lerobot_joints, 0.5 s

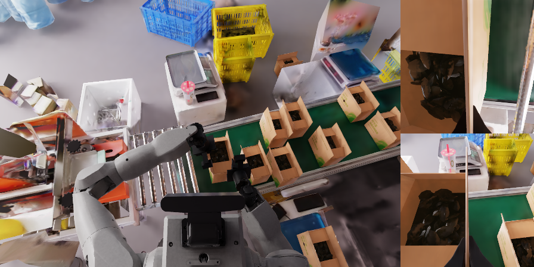R joints 18 -25 16 137 -34 -44 -30, 452 -140 344, 88 16 -44, 16 -99 -3, 3. L joints 56 33 -69 -108 -26 -14 84, 502 -28 334, 6 -25 -97, -16 95 -26, 3. Camera 23 3 1418, 47 0 -88, -1 -100 -1
{"right_j1.pos": 18.0, "right_j2.pos": -24.6, "right_j3.pos": 15.6, "right_j4.pos": 137.3, "right_j5.pos": -34.0, "right_j6.pos": -44.3, "right_j7.pos": -29.6, "right_grip.pos": 3, "left_j1.pos": 56.1, "left_j2.pos": 33.4, "left_j3.pos": -68.7, "left_j4.pos": -107.8, "left_j5.pos": -25.8, "left_j6.pos": -13.9, "left_j7.pos": 83.8, "left_grip.pos": 3}

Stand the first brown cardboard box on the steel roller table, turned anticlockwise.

{"right_j1.pos": 17.7, "right_j2.pos": -25.0, "right_j3.pos": 15.6, "right_j4.pos": 137.3, "right_j5.pos": -34.0, "right_j6.pos": -44.0, "right_j7.pos": -28.9, "right_grip.pos": 0, "left_j1.pos": 55.9, "left_j2.pos": 33.9, "left_j3.pos": -68.2, "left_j4.pos": -108.3, "left_j5.pos": -26.0, "left_j6.pos": -13.3, "left_j7.pos": 83.4, "left_grip.pos": 0}
